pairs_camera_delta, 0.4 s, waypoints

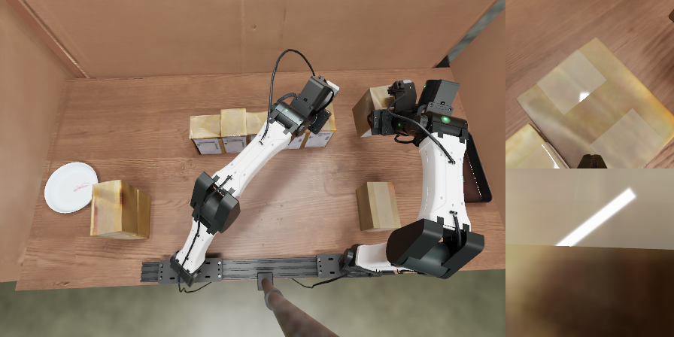R 381 -150 757, -6 -30 95, 99 -14 1, 79. L 192 -169 786, 48 -25 84, 76 61 -24, 0. Camera 908, -1 -32 -95

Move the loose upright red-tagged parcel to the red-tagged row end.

R: position x=-11 y=-6 z=+73 rotation rx=-5.8 ry=+1.2 rz=+4.7 grip=-12 | L: position x=+5 y=+4 z=+4 rotation rx=+0.4 ry=-1.2 rz=+0.0
